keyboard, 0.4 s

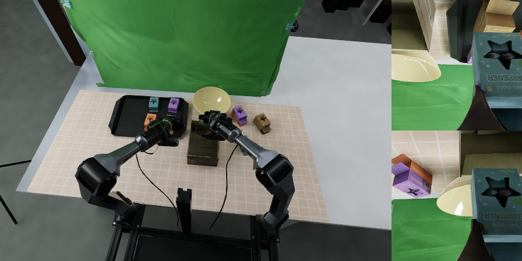R 105 788 578, 5 75 66, -99 -2 10, 45. L -102 786 550, 5 71 70, -100 1 6, 45. Camera 982, 2 84 54, 100 -2 0

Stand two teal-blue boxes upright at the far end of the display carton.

R> a4 f54 w6 k5 l2 x3 L> x3
